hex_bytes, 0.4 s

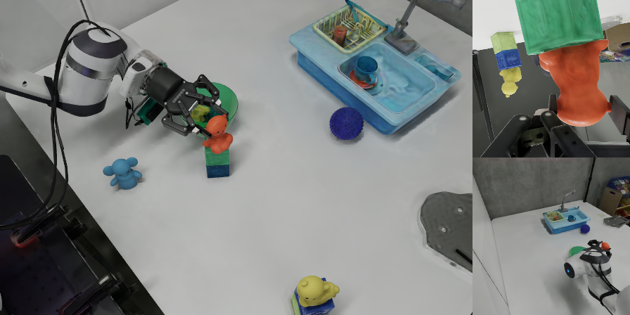R -42 657 512, 80 22 -56, 60 -22 77, 57. Camera 826, 0 84 55, 100 0 0

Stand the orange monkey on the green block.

7FB8057FE8097FF808000
